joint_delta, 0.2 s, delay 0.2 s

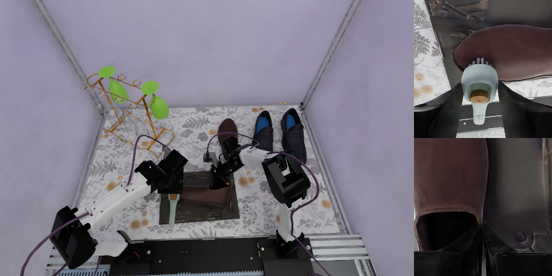R joints 27 115 68 -35 -54 -36, 248 -42 42, -28 75 -59, 82 -13 -55, 5. L joints -44 79 64 -55 -10 -39, 208 120 132, 36 -9 -93, -6 -100 7, 43. Camera -123 -7 973, 56 -1 -83, -2 -100 0

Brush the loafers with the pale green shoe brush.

R497499500507505499495 L499491548413472518457
